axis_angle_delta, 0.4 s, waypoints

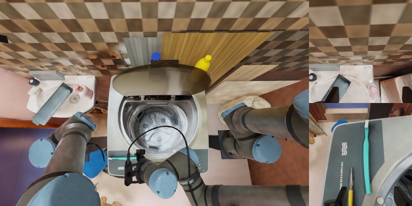R -71 101 72, 2 42 -91, 100 1 3, 68. L 369 520 424, 47 1 -88, -1 -100 -1, 88. Camera 72 9 761, 24 -1 -97, -2 -100 1

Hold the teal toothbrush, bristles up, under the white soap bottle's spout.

right position: -0.2 1.2 -1.8; rotation: 0.89 -0.46 0.01 4.4; gripper: 4.7
